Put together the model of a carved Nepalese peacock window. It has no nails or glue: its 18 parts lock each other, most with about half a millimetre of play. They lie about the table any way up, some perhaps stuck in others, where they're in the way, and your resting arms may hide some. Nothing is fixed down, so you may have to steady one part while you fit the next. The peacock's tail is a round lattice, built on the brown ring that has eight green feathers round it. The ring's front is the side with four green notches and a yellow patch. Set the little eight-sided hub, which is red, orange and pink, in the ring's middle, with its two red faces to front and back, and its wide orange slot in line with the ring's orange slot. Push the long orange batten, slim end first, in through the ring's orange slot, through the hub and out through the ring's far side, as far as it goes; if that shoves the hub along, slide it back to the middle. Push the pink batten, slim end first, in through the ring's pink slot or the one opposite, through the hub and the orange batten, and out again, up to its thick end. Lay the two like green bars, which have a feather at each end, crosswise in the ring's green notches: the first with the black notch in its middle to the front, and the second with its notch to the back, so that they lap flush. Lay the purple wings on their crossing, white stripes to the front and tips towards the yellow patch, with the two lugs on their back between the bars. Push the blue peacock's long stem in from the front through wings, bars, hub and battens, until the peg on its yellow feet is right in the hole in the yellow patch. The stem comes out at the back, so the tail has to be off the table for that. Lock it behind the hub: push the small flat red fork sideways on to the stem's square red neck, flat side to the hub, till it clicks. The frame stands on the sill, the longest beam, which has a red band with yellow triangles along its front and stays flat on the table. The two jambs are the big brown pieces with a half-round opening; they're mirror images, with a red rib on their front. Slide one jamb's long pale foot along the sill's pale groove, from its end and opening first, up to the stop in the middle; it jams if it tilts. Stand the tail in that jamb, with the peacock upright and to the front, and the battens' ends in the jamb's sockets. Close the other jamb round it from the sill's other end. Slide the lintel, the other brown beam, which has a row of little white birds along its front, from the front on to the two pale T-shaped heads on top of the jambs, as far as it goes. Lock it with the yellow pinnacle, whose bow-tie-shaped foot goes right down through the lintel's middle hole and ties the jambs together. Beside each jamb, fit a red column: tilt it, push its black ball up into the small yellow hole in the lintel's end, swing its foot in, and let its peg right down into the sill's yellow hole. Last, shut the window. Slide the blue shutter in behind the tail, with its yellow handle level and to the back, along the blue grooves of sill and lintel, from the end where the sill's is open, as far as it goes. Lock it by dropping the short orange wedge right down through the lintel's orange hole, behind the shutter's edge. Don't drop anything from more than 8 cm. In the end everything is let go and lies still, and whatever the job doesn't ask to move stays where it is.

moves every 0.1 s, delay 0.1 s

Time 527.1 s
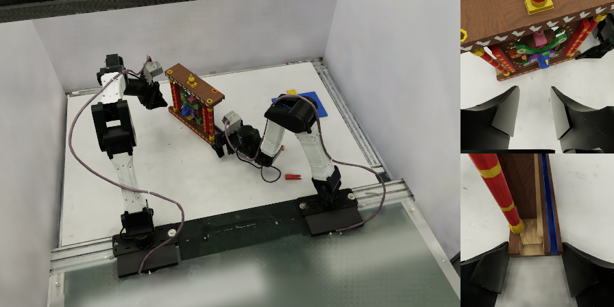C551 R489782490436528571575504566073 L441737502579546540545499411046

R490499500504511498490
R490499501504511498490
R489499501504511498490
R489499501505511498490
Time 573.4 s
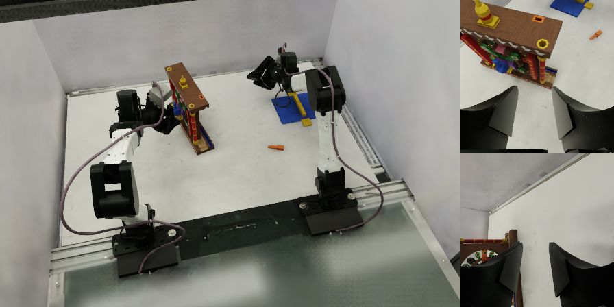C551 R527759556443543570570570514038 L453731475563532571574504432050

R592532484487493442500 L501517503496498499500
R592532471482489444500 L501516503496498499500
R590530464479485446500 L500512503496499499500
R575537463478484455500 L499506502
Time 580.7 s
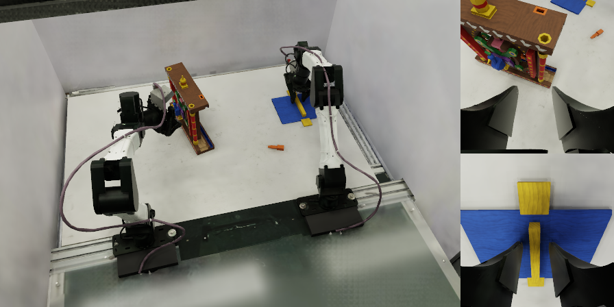C551 R570783546494597525597500523032 L453735475563534570575500433050

R500500499499500500474
R500500499500500500487
R500499499500500500486
R500500499500500500486
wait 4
R500489499
R501479500
R495464501502501503490
R489449504505503505490
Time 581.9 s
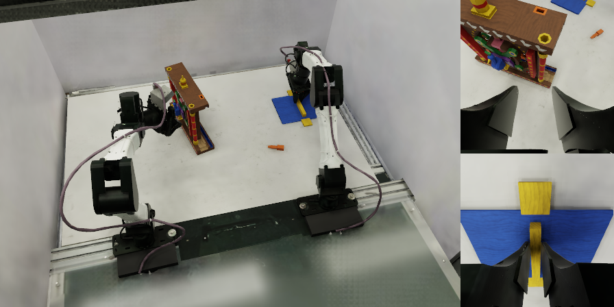C551 R570783545494597523597501523014 L453735475563534570575500433050

R465438511512507516490
R443429515519512527490
R421423514522514538490
R408419513524514546490
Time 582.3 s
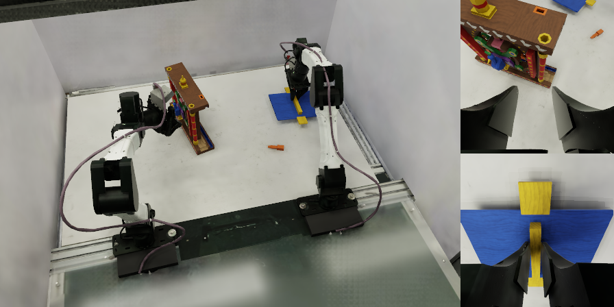C551 R563777545487596527598509517014 L453735475563534570575500433050

R402420510522512552490
R402425506519509556490
R406429492514504558490
R409427482511500558490
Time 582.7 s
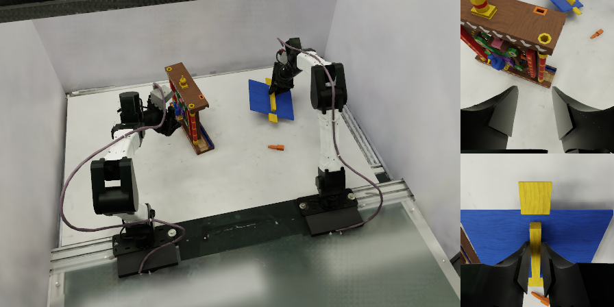C551 R539767541456580540589545507014 L453735475563534570575500433050

R416424467508494557490
R421422455506489556490
R433426442504484552490
R445428434503480549490
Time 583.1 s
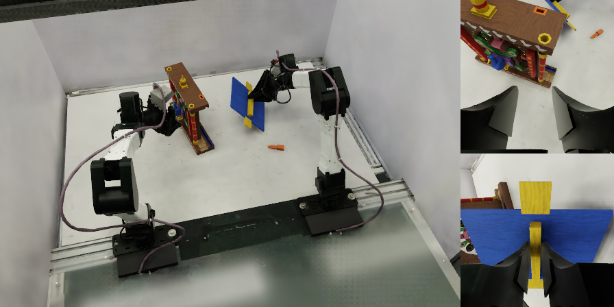C551 R517763527426556538561579503014 L453735475563534570575500433050

R459431428502477544490
R468434423502475540490
R477440418501473535490
R484446413501471531490
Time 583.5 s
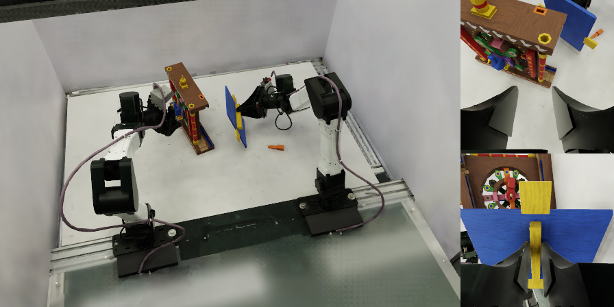C551 R506758504407530522531595500014 L453735475563534570575500433050

R490454413501470526490
R494460414501469523490
R487468435503473519490
R480477455504477515490
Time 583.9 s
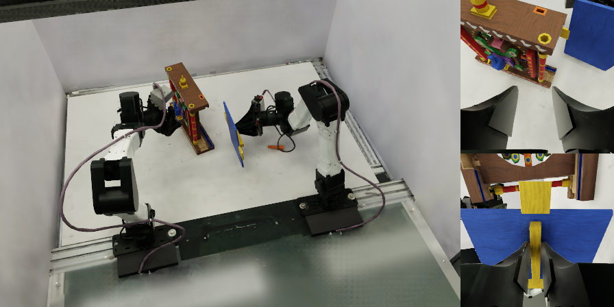C551 R502754479401511498511599495014 L453735475563534570575500433050

R475486482504485511490
R475491499504491507490
R476486513506495507490
R477484518508498507490
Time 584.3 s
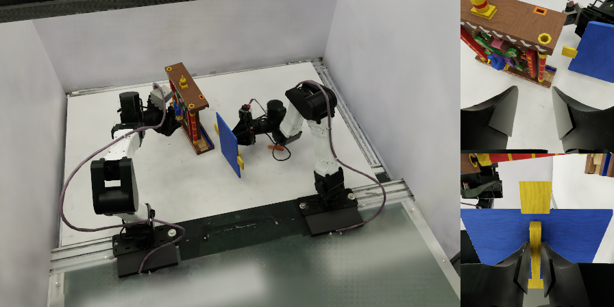C551 R496756470402505483506600493014 L453735475563534570575500433050

R483485514507499506490
R489487509505499505490
R493485507505499504490
R494484508505499505490
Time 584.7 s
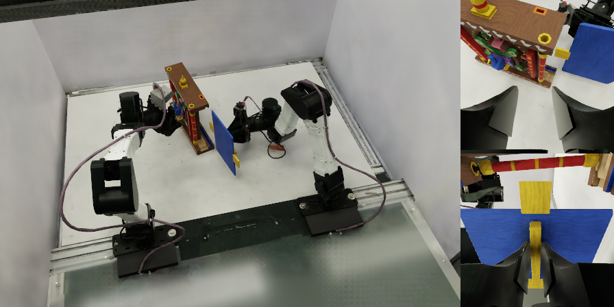C551 R492756472402503481504600494014 L453735475563534570575500433050

R494484508505500505490
R495484507505500505490
R496486506505499504490
R497491503503500503490
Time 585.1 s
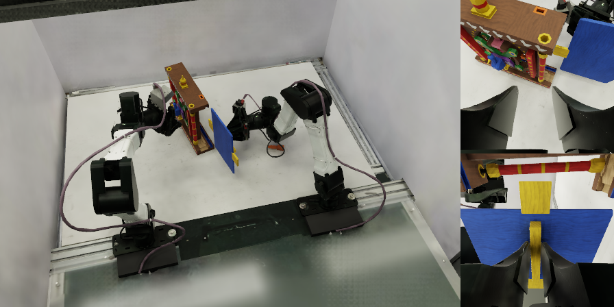C551 R491754473402501481502600497014 L453735475563534570575500433050

R499495501
R500498499
hold
hold
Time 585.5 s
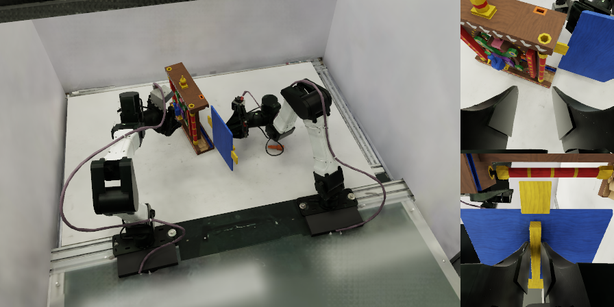C551 R491752474402500481500600499014 L453735475563534570575500433050

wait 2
R498503500
R495505501
R494506502499502500490
R492507504
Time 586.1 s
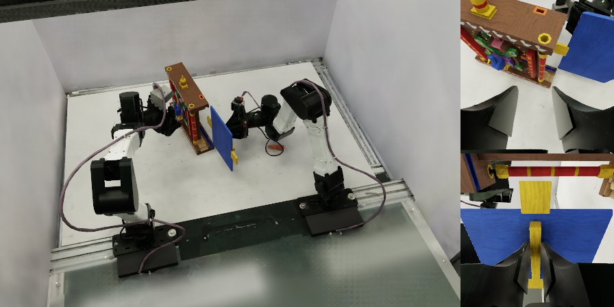C551 R490752473402500480500600499014 L453735475563534570575500433050

R491506506500504501490
R492504507501504501490
R494501507501503501490
R496499506501503501490
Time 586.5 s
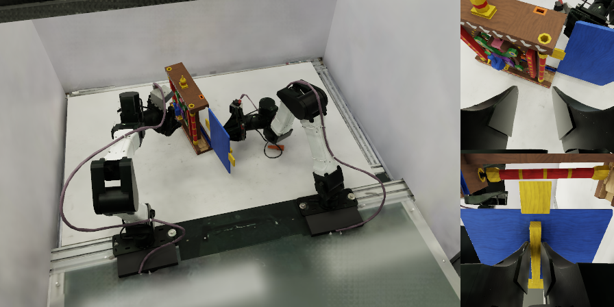C551 R489754473402500481500600498014 L453735475563534570575500433050

R497498506
R498499505
R498500505
R498500504
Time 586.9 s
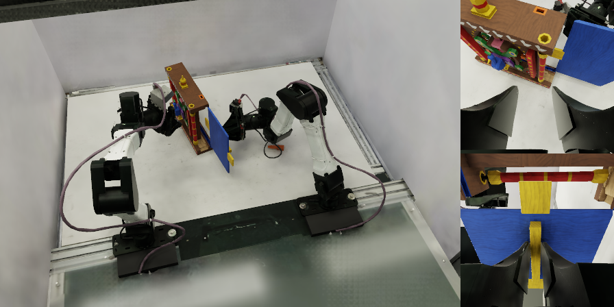C551 R488754474401499483500600498014 L453735475563534570575500433050

R499500503
hold
hold
hold
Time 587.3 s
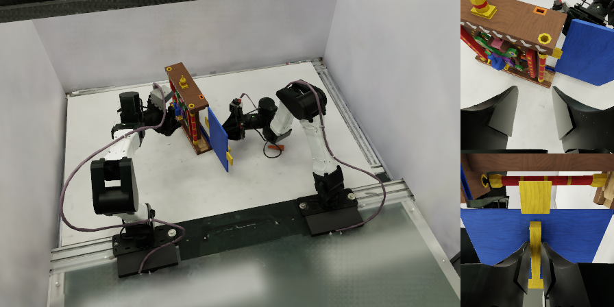C551 R488754475401499484499600498014 L453735475563534570575500433050

R499503501
R499506502
R499506502
R499507502
R499506502501500499490
R498506503
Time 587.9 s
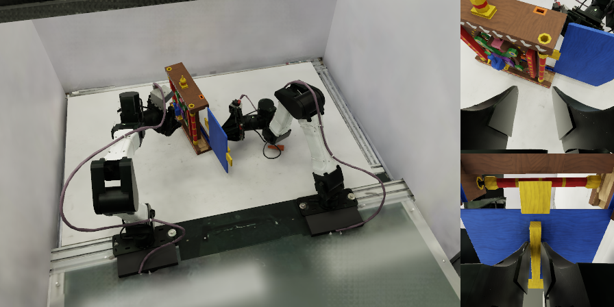C551 R487756476401499484500600498014 L453735475563534570575500433050

R498508504
R498508503
R499506502
R500504500
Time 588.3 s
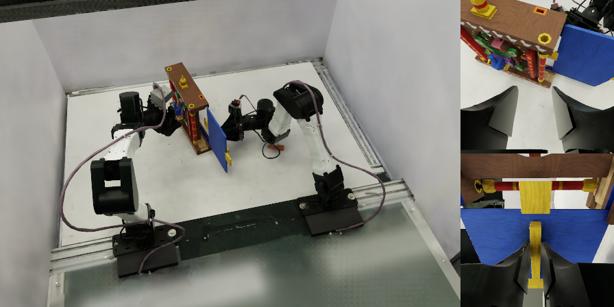C551 R487758477401499484500600498014 L453735475563534570575500433050

R500502500
R500502500
R500502500
R500502500
R500502500
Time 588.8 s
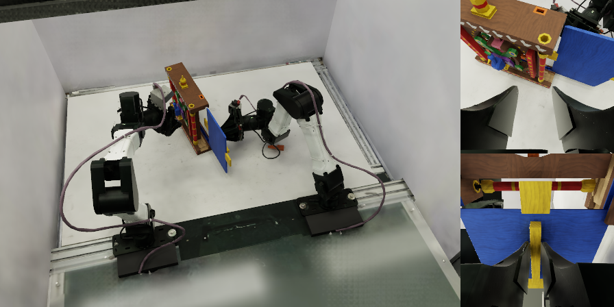C551 R487758477401500484500600499014 L453735475563534570575500433050

hold
hold
hold
hold
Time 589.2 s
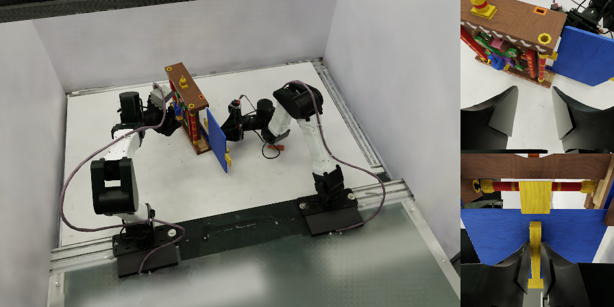C551 R487758477401500484500600500014 L453735475563534570575500433050

hold
R499501503
R498501506
R498501506
R498501506
R497502506
R497501506
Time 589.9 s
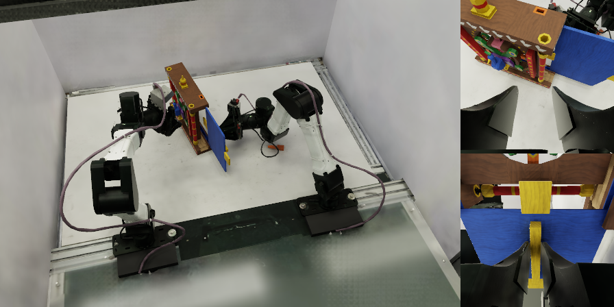C551 R486758478401500484501600499014 L453735475563534570575500433050

R496501509
R496501510
R497501509
R498501506
